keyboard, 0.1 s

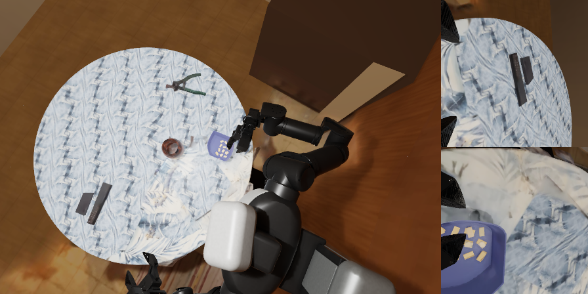R 67 1213 146, -28 86 -42, -93 -13 35, 34. L -363 1073 -344, -62 60 50, 63 0 78, 92. Camera 1281, 0 99 13, 100 0 0

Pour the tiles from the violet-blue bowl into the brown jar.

R> a2 f8 s4
